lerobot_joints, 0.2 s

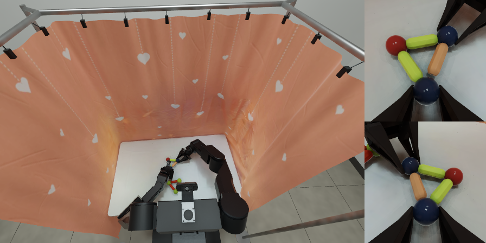R joints -62 3 83 -30 15 66 -57, 462 44 28, -39 78 -48, 88 47 4, 33. L joints 7 -26 -42 109 21 25 -52, 387 114 25, 67 -24 -71, -34 -94 0, 33. Camera -117 26 1252, 63 -2 -78, -3 -100 -1
{"right_j1.pos": -61.7, "right_j2.pos": 2.5, "right_j3.pos": 83.1, "right_j4.pos": -30.0, "right_j5.pos": 15.3, "right_j6.pos": 66.1, "right_j7.pos": -56.9, "right_grip.pos": 33, "left_j1.pos": 7.1, "left_j2.pos": -25.7, "left_j3.pos": -41.9, "left_j4.pos": 109.1, "left_j5.pos": 21.0, "left_j6.pos": 25.2, "left_j7.pos": -51.8, "left_grip.pos": 33}

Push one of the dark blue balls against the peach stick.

{"right_j1.pos": -61.7, "right_j2.pos": 2.5, "right_j3.pos": 83.1, "right_j4.pos": -30.0, "right_j5.pos": 15.3, "right_j6.pos": 66.1, "right_j7.pos": -56.9, "right_grip.pos": 23, "left_j1.pos": 6.4, "left_j2.pos": -26.2, "left_j3.pos": -41.8, "left_j4.pos": 109.5, "left_j5.pos": 20.9, "left_j6.pos": 25.2, "left_j7.pos": -51.6, "left_grip.pos": 26}
